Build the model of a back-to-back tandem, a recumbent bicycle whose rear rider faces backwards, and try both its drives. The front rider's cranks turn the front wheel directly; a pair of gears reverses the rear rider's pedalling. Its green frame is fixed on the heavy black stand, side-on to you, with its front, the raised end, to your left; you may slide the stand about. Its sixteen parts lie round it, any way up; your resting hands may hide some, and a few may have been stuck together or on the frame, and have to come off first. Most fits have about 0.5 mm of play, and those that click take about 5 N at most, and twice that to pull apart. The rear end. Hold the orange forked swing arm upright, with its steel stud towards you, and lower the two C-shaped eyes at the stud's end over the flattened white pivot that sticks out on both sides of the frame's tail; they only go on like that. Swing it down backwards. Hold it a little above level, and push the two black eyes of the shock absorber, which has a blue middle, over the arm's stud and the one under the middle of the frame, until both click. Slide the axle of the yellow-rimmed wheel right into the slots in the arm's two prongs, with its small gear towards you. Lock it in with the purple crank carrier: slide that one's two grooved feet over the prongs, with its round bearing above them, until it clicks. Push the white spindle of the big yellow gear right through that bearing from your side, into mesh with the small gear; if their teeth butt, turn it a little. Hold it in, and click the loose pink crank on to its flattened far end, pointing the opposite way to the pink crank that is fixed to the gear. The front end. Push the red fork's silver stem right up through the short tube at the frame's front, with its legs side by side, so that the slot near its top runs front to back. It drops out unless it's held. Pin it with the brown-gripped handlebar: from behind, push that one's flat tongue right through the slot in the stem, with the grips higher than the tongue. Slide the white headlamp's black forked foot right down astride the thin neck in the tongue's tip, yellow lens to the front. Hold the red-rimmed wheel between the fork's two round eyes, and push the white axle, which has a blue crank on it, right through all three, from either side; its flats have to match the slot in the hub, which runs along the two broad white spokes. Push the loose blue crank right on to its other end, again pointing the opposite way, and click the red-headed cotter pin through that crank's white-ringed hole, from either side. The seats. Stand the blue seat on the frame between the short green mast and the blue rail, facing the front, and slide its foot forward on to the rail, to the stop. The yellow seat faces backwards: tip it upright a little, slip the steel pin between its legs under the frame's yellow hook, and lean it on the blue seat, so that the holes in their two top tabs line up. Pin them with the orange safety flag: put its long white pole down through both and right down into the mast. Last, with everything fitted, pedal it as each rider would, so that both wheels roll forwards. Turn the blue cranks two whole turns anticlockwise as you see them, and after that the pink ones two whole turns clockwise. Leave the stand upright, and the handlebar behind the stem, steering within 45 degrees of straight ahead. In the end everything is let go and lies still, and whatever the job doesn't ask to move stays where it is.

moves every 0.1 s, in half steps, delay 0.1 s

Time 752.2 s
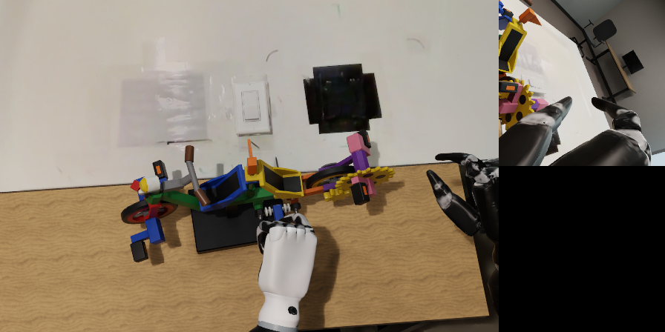C569 R564697327425515564528420552020e621740243 L512729316478559577542434562000e469761249

L466514479
L481508486
L487506489e496510476
L487504489e498510474
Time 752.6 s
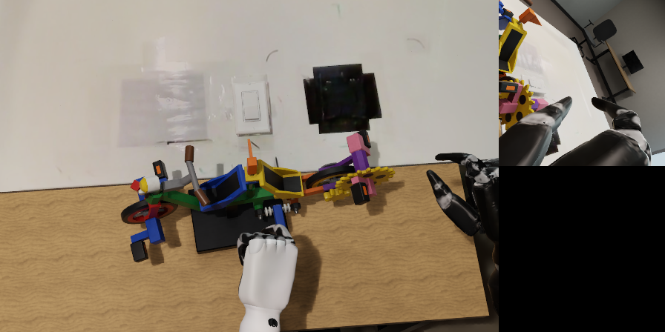C569 R564697327425515564528420552020e621740243 L506731312478559577542434562000e465764245

L485506489
L487504491
L487504491
L487504491
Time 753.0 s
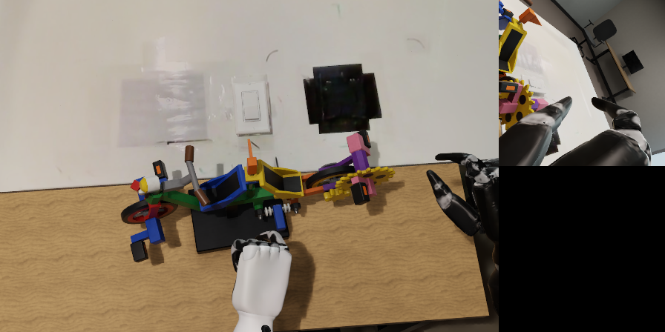C569 R564697327425515564528420552020e621740243 L504732310478560577541434563000e463765241

L487504491
L492504495
hold
hold
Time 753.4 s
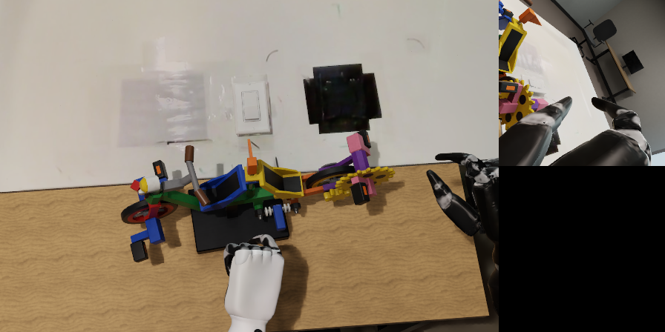C569 R564697327425515564528420552020e621740243 L502732309478560577541434563000e461766240

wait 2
L483492512507510507514
L463484527517520512509
L433492530516520518513
L419502527512520519513
